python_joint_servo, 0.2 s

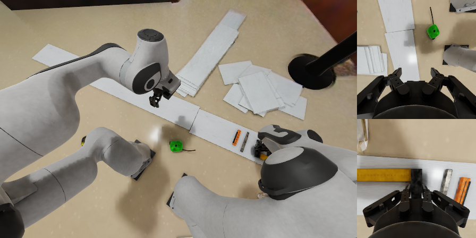R joints -28 24 -1 -128 -3 148 97, 458 -463 34, -8 1 -100, -20 98 2, 30. L joints -1 -40 -1 -155 0 111 44, 316 192 288, -6 1 -100, -100 1 6, 85. Camera 113 -41 830, 28 18 -94, 54 -84 0
right.servo_j([-0.484, 0.421, -0.021, -2.230, -0.047, 2.578, 1.685])
right.gripper.move(0.030)
left.servo_j([-0.011, -0.693, -0.017, -2.701, -0.003, 1.944, 0.770])
left.gripper.move(0.085)

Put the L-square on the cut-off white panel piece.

right.servo_j([-0.477, 0.442, -0.027, -2.213, -0.052, 2.595, 1.708])
right.gripper.move(0.000)
